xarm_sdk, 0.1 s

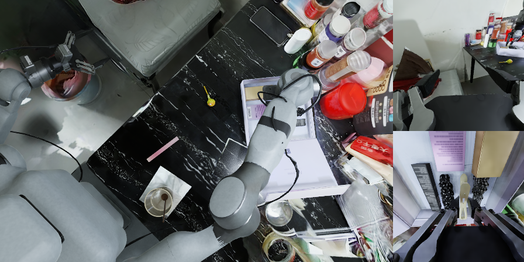R 733 -202 35, 23 -11 -97, 64 77 7, 21. L 417 349 150, 94 -22 -28, -23 -97 -1, 100. Camera 355 -130 1197, 7 7 -100, 70 -71 0
right.set_servo_cartesian([732.9, -201.6, 35.3, 176.0, 14.0, 139.3])
right.set_gripper_position(180)
left.set_servo_cartesian([417.2, 348.6, 149.8, -177.6, -73.7, -15.6])
left.set_gripper_position(850)

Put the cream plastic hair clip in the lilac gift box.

right.set_servo_cartesian([732.7, -201.6, 41.4, 176.1, 14.0, 139.4])
right.set_gripper_position(299)
